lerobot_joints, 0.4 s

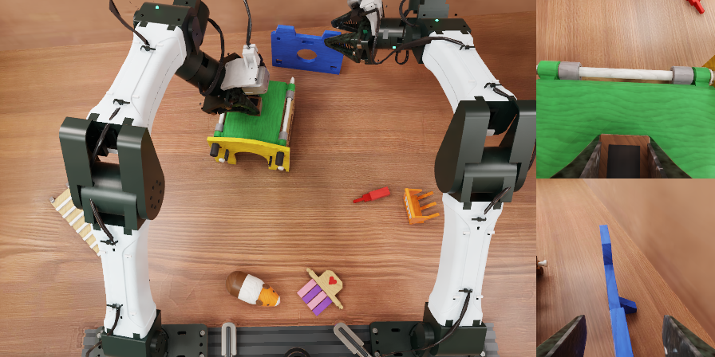R joints 0 144 120 -25 -60 -45, 586 -105 132, 34 88 -34, 93 -36 1, 48. L joints -10 135 119 -76 44 91, 429 57 131, -11 -66 -74, -99 17 0, 26. Camera 50 10 786, 33 3 -94, -1 -100 -4
{"right_j1.pos": 0.2, "right_j2.pos": 143.8, "right_j3.pos": 119.8, "right_j4.pos": -24.7, "right_j5.pos": -60.0, "right_j6.pos": -44.8, "right_grip.pos": 53, "left_j1.pos": -10.1, "left_j2.pos": 134.5, "left_j3.pos": 119.3, "left_j4.pos": -75.6, "left_j5.pos": 43.5, "left_j6.pos": 90.6, "left_grip.pos": 28}

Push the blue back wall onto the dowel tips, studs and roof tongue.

{"right_j1.pos": 0.2, "right_j2.pos": 143.8, "right_j3.pos": 119.7, "right_j4.pos": -24.8, "right_j5.pos": -60.0, "right_j6.pos": -45.1, "right_grip.pos": 6, "left_j1.pos": -10.1, "left_j2.pos": 134.5, "left_j3.pos": 119.3, "left_j4.pos": -75.6, "left_j5.pos": 43.5, "left_j6.pos": 90.6, "left_grip.pos": 0}
